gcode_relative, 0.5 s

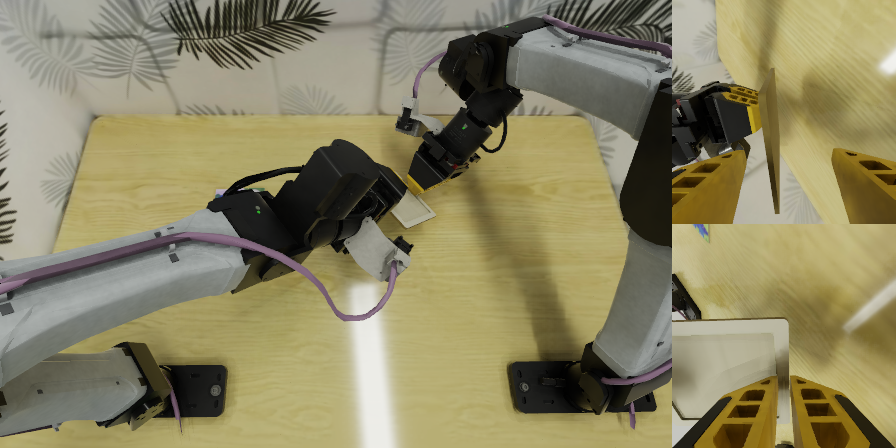R 296 -84 78, -40 51 -76, 46 -61 -65, 8. L 243 -12 123, 44 -58 -68, -41 55 -73, 65. Camera 9 53 633, 37 -1 -93, -1 -100 1

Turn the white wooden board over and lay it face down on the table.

T1 G91 G1 X0.8 Y0.3 Z-0.2 A0.1 B-0.2 C0.0 S5.0
T2 G91 G1 X-0.6 Y0.0 Z-0.8 A-0.1 B0.2 C-0.3 S65.6
